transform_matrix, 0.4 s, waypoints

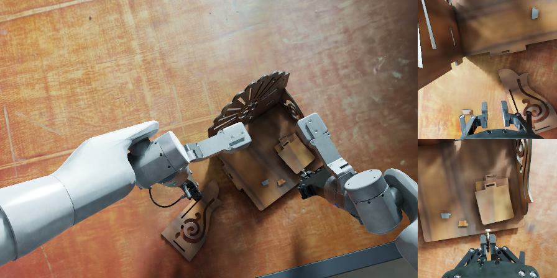R 308 -189 60, 37 14 -92, 35 -94 0, 5. L 345 47 63, 5 -18 -98, -95 -32 1, 21. Camera 143 44 1075, 26 -5 -96, -17 -98 0
right matrix: 0.860 0.353 0.368 0.308 0.324 -0.936 0.140 -0.189 0.394 -0.001 -0.919 0.060; gripper: 0.005
left matrix: 0.318 -0.947 0.054 0.345 -0.928 -0.323 -0.184 0.047 0.192 0.008 -0.981 0.063; gripper: 0.021

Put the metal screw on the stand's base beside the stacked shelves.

right matrix: 0.804 0.475 0.357 0.334 0.433 -0.880 0.196 -0.153 0.407 -0.003 -0.913 0.052; gripper: 0.000
left matrix: 0.258 -0.965 0.047 0.355 -0.948 -0.263 -0.180 0.100 0.186 0.002 -0.983 0.059; gripper: 0.022
